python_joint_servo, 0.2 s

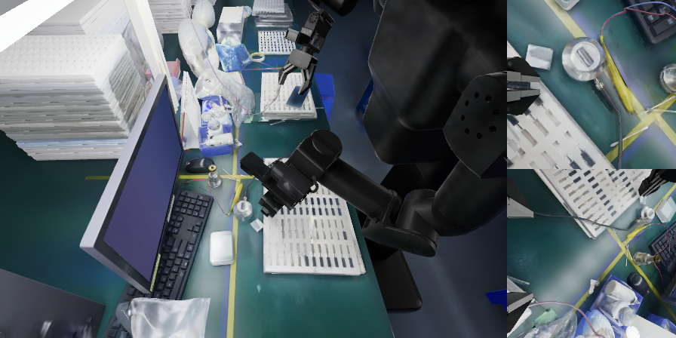R joints -72 -129 106 -155 -50 29 16, 188 -308 203, 38 37 -85, 71 -71 0, 81. L joints 7 2 -35 -115 -96 81 -93, 286 89 51, 18 -17 -97, -68 -73 0, 9. Camera 334 431 681, -1 -62 -78, -100 3 -1
right.servo_j([-1.261, -2.255, 1.853, -2.702, -0.874, 0.511, 0.273])
right.gripper.move(0.081)
left.servo_j([0.116, 0.039, -0.612, -2.000, -1.683, 1.413, -1.630])
left.gripper.move(0.009)

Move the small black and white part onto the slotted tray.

left.servo_j([0.133, 0.060, -0.622, -2.024, -1.659, 1.400, -1.614])
left.gripper.move(0.003)
